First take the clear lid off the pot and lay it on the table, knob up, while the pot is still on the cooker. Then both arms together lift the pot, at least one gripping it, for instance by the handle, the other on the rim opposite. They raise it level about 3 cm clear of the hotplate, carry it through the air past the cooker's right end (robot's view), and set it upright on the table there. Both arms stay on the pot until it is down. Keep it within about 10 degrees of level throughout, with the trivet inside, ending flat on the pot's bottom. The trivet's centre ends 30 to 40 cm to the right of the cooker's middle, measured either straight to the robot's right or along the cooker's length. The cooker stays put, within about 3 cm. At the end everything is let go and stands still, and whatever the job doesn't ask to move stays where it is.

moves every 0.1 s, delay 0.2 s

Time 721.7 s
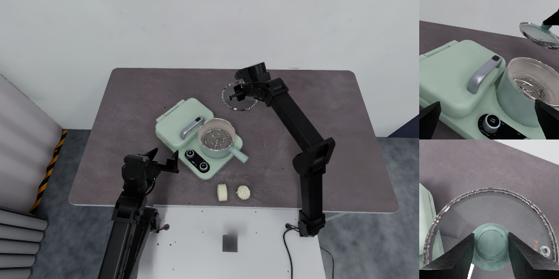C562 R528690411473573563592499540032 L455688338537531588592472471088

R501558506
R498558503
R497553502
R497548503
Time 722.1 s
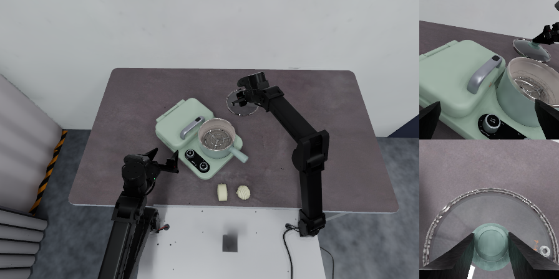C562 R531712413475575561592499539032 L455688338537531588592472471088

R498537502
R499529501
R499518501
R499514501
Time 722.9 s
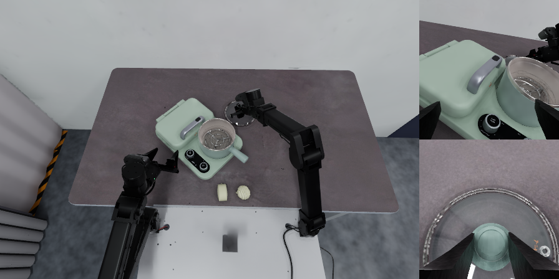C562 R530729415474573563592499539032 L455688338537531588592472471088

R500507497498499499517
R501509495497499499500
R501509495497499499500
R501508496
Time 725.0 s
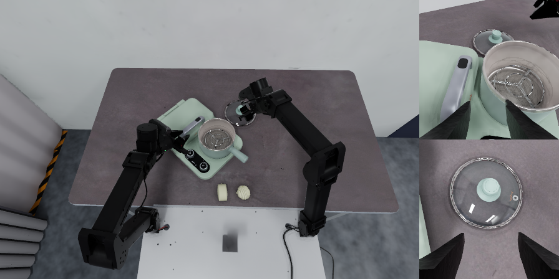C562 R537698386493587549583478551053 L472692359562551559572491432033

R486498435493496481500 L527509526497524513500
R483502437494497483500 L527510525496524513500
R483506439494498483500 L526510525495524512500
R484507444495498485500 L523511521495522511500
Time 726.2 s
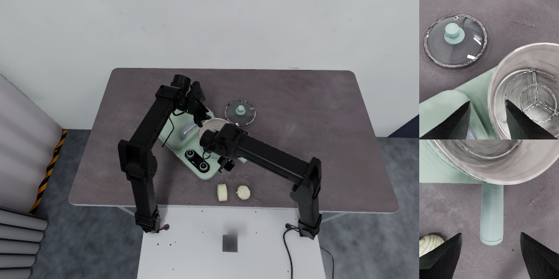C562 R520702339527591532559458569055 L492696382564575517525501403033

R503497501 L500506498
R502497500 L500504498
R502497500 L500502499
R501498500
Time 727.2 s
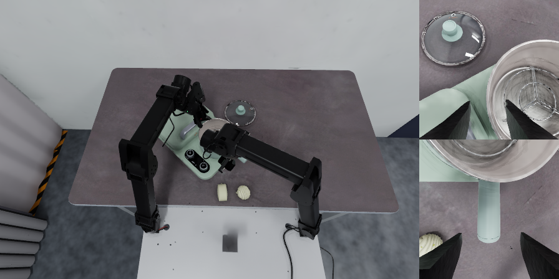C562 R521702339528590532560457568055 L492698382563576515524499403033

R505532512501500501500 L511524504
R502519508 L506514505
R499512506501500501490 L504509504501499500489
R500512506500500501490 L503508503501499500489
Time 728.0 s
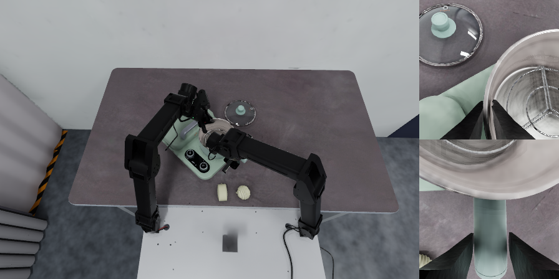C562 R525715343529590532561457566031 L496709382564576515523500403009

R499502501500499500470 L500500501500499500492
R499502501500499500470
R499492501 L500490501
R499482501 L500480501
R500474500 L501473500
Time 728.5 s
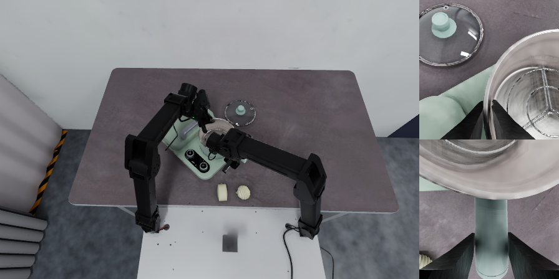C562 R525715344529590532561457566031 L496708382563576515524499403009

R501472500 L502470499
R501482499 L502480499
R500492499 L502490499
R500497499 L502496499
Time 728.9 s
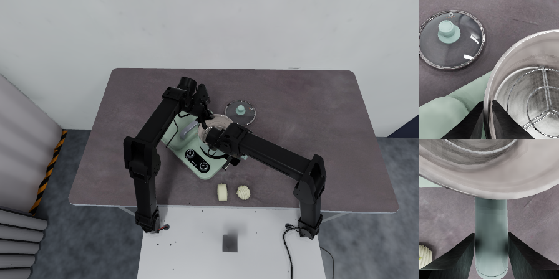C562 R524707344528590532561457566031 L496700383563577515524500403009

R499497500 L502496499
R499498500 L502496500
R500498499 L502496500
L502496499
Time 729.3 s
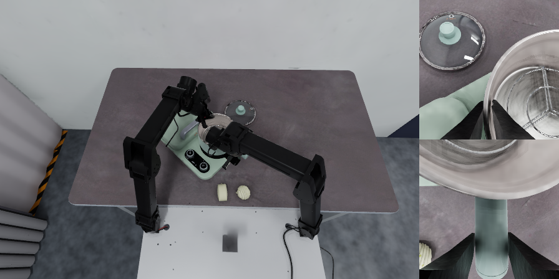C562 R524706344529590532561457567031 L496700382562577515524499403009

L502497499
L502497500
L501497500
L501498499
L501499499
hold
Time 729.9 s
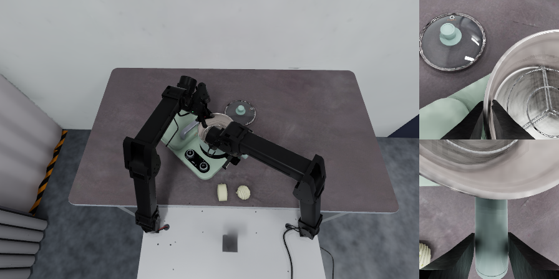C562 R524706344529590532561457567031 L496700383563576515524500403009

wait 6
R509500504500498500490 L508499501500498499492
R520501508500495500490 L515499503500496499492
R536501514500492500490 L527499506500492500492
R546501519500489500490 L534500508501489501492
R553501522499487499490 L539500509501487501492
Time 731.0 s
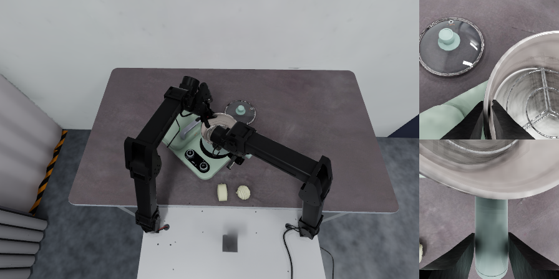C562 R532706345527590534558457569031 L501699383563576517528498404009

R554501524500486500490 L540500510501486501492
R553502526500485500490 L540501510501486502492
R553501526500485500490 L540501510501485502492
R552501527501485500490 L539500510501485502492
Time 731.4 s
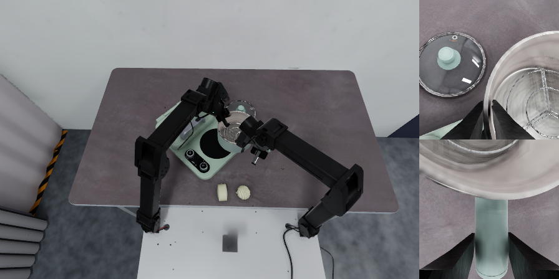C562 R553706352521591536546458578031 L518699384559576527543498410009

R552500526501485500490 L540500510502485501492
R550503527501484500490 L539504509502485502492
R549507526501484501490 L539508509502485502492
R544516524501486501490 L534517508502486502492
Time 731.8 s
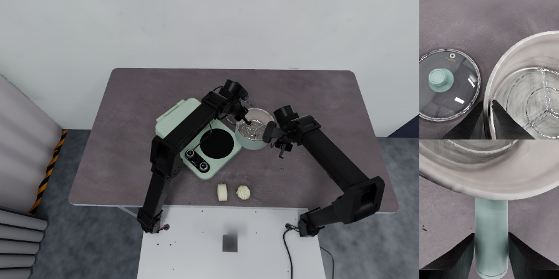C562 R578707361514591539531459586031 L537700386553576537559498419009

R538522522501487501490 L530524508502487502492
R528530519502490501490 L521531509502490503492
R520533517503492501490 L515534508503491503492
R511532513503494501490 L506533508504493503492
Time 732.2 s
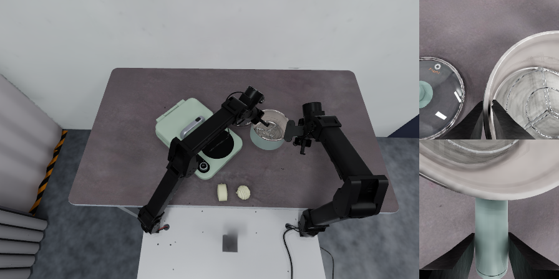C562 R592715366509592539521460589031 L548708386549577541567497426009

R506529511503496500490 L503531509504495502492
R502520509503498500490 L500523509504496502492
R501514508503498500490 L498516509504497502492
R500510507503499501490 L498512508505497502492
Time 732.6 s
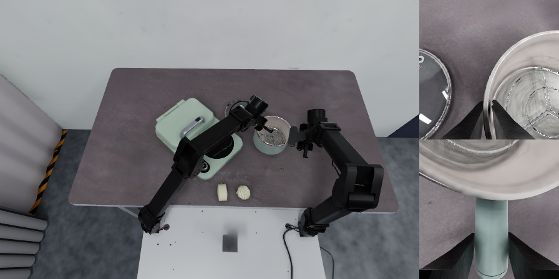C562 R595727367507592539518461590031 L550720386547578542570497429009

R500510506503499501490 L497512507504497502492
R499506505 L497508507504497502492
R498505503 L496507505503498503492
R498504502500499502526 L496507504502498503524
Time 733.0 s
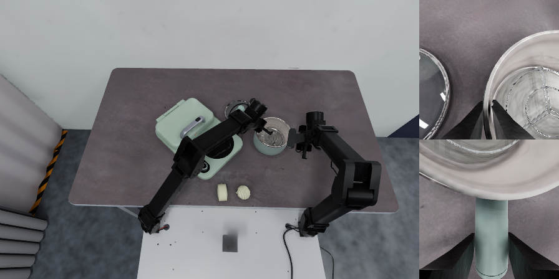C562 R595729369508591541517458589031 L551722387547576544570498429009

R498504501500499502526 L496507504502498503524
R498505500499500502521 L494507505502497504517
R499504500 L490508508503495506500
R499503499 L490508507502495506500
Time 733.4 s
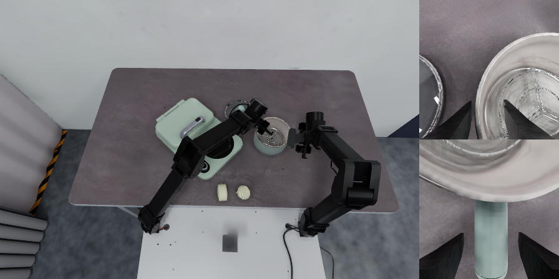C562 R595730369507591542516458589055 L553722386551575542568495427031

L492507505502496504500
L495506503501498503500
L498502502
hold
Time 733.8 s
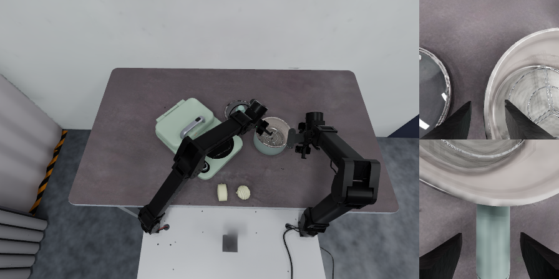C562 R595730369506591541517458589055 L550724387545577546571500430031

hold
hold
hold
R500493497500500500505 L498494498500500500519
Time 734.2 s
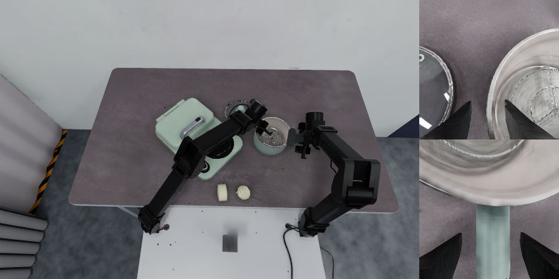C562 R595730369506591541517458589055 L550724387545576546571500430031

R500485494500500500505 L496487496500500500519
R499471489501500500530 L492474492500500500540
R499461487501499500528 L490463489500500499539
R498457485500499500516 L486463485500500499525
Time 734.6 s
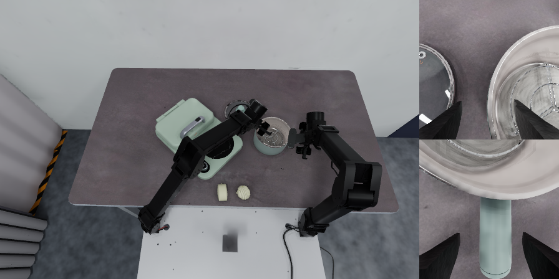C562 R595723367506591541517458589078 L548718386545577546571500430072

R498458485 L484467482500500500507
R499468487 L486477484
R499477490 L490483487
R499489494 L495492493
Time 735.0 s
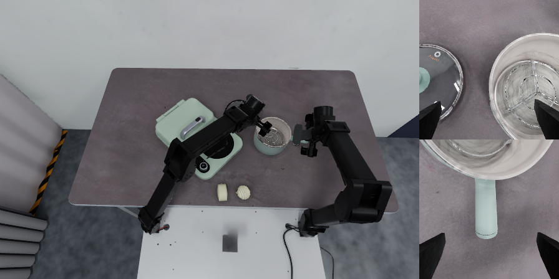C562 R594710363506591542517458589087 L543708381545576546571501430087

R499494498 L498496497
R499497500 L499498499
R499497500 L500498499
R499497500 L500496500
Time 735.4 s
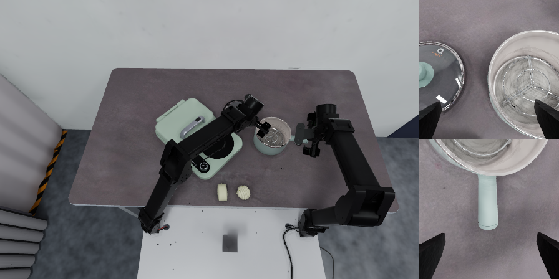C562 R594708361506591541517459590087 L542706379544577546571501430087

R499497501 L500496500
R499498501 L500496500
L500498500
hold
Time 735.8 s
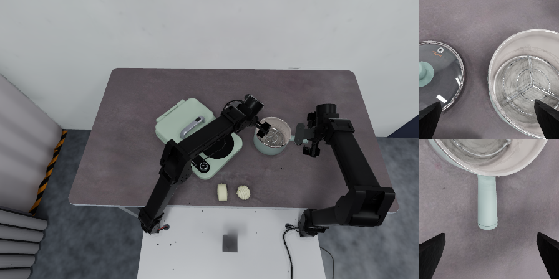C562 R594707361506591541517459589087 L542706379545577546571501430087

hold
hold
hold
hold
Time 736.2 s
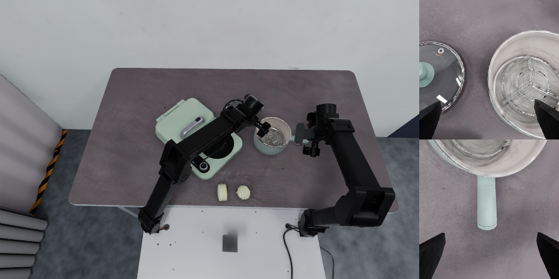C562 R594707361506591541517459589087 L542706379545577546571501430087

hold
hold
hold
hold
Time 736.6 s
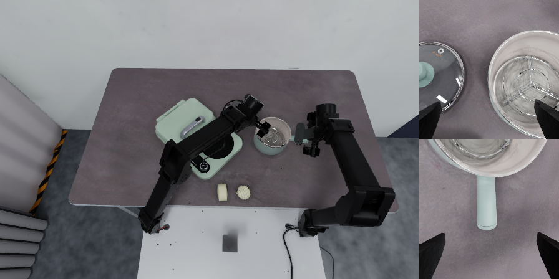C562 R594707361506591541516458589087 L542706379545577546571501430087

hold
hold
hold
hold
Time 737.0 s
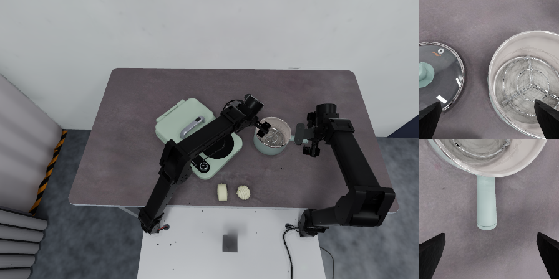C562 R594707361506591541516458589087 L542706379545577546571501430087

done
